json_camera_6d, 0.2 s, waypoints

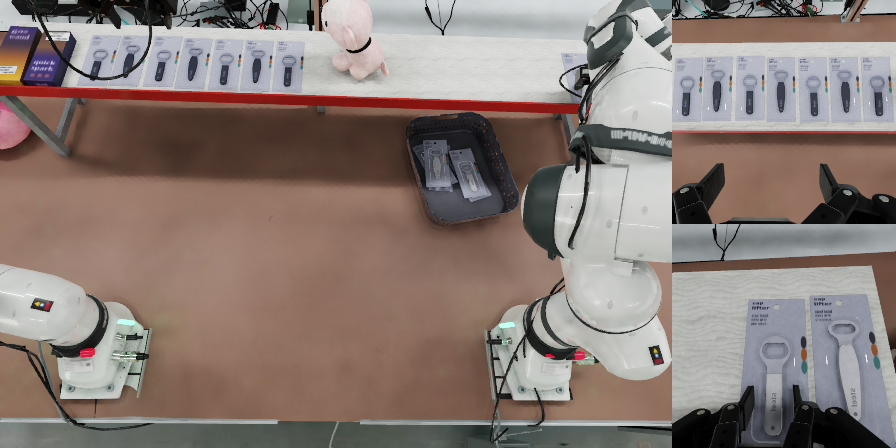R 599 -331 993, -2 -3 100, 100 4 2, 40. L -344 -358 752, -1 16 99, 100 3 1, 88. Camera 1075, 2 -40 -92
{"right": {"position": [0.599, -0.331, 0.993], "rotation": [0.038, -0.999, -0.027, 0.999, 0.038, 0.020], "gripper": 0.040}, "left": {"position": [-0.344, -0.358, 0.752], "rotation": [0.026, -0.987, 0.161, 1.000, 0.028, 0.010], "gripper": 0.088}}

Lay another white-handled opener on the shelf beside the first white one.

{"right": {"position": [0.591, -0.331, 0.968], "rotation": [0.036, -0.999, -0.024, 0.999, 0.036, 0.017], "gripper": 0.040}, "left": {"position": [-0.344, -0.359, 0.752], "rotation": [0.026, -0.987, 0.161, 1.000, 0.028, 0.009], "gripper": 0.089}}
